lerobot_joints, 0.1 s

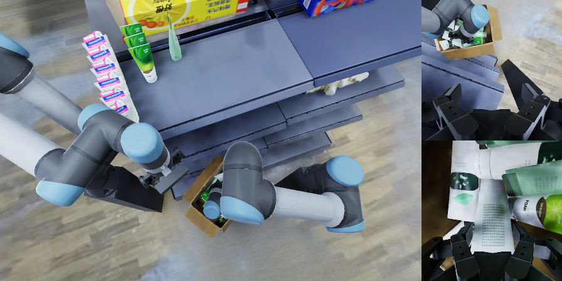R joints -189 -27 120 -171 -130 -120, 58 -64 -243, 63 -22 -74, -32 80 -50, 58. L joints -205 -116 116 -90 -90 18, -29 142 295, 1 1 -100, -68 74 0, 85. Camera -193 -1 1021, 35 0 -94, 0 -100 0
{"right_j1.pos": -189.5, "right_j2.pos": -26.6, "right_j3.pos": 119.8, "right_j4.pos": -170.6, "right_j5.pos": -130.4, "right_j6.pos": -119.9, "right_grip.pos": 68, "left_j1.pos": -204.5, "left_j2.pos": -115.7, "left_j3.pos": 116.2, "left_j4.pos": -89.9, "left_j5.pos": -89.8, "left_j6.pos": 18.4, "left_grip.pos": 100}

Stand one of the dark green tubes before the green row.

{"right_j1.pos": -189.1, "right_j2.pos": -27.3, "right_j3.pos": 120.3, "right_j4.pos": -171.2, "right_j5.pos": -130.7, "right_j6.pos": -119.2, "right_grip.pos": 20, "left_j1.pos": -204.5, "left_j2.pos": -115.7, "left_j3.pos": 116.2, "left_j4.pos": -89.9, "left_j5.pos": -89.8, "left_j6.pos": 18.4, "left_grip.pos": 100}
